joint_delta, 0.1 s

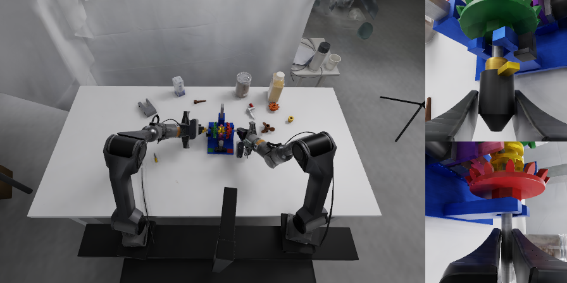R joints 35 115 -35 -12 -53 -73, 406 -106 71, 80 48 -37, 43 -2 90, 10. L joints -13 112 -59 82 -34 -2, 420 82 66, 45 -66 -60, -78 3 -62, 28. Camera -173 38 927, 52 -2 -85, -1 -100 2

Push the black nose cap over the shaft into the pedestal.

R500500500500500500490 L490508492496504498472
